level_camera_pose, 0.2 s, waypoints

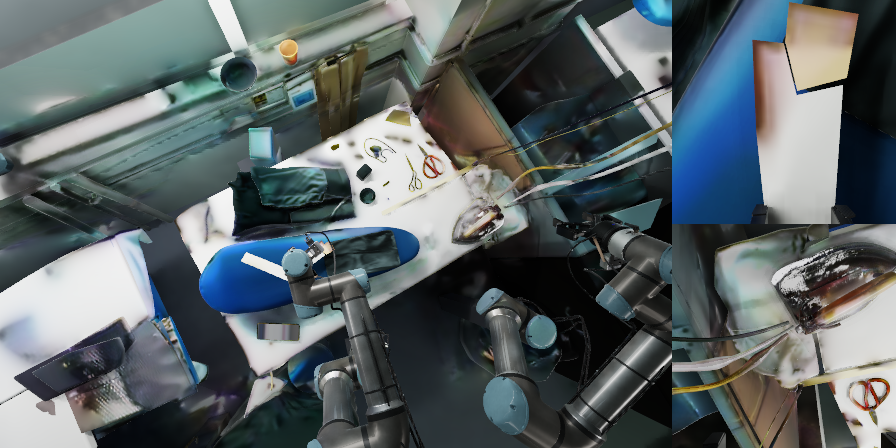R 707 939 140, -9 87 48, -98 2 -21, 88. L -116 1171 1, -2 100 -1, 65 0 -76, 39. Camera 1364, 0 99 13, 100 0 0
R677735285491587548402502479088 L471793250498600499565500424039

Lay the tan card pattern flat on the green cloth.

L502796252498600498538499407020
